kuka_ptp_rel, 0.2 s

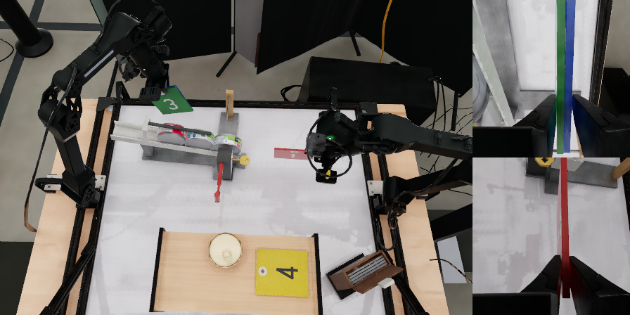R joints -12 67 65 -58 8 -14, 86 -189 230, 24 46 -85, 97 -6 24, 5. L joints 55 108 107 -83 11 -122, 286 218 215, -2 -23 -97, 100 -6 -1, 10. Camera -303 12 1066, 40 -1 -92, 2 -100 1

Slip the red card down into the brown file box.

R: PTP_REL {A1 2.44, A2 -1.26, A3 -0.35, A4 -1.08, A5 0.69, A6 1.59}
R: GRIP(0.0)
L: GRIP(0.0)
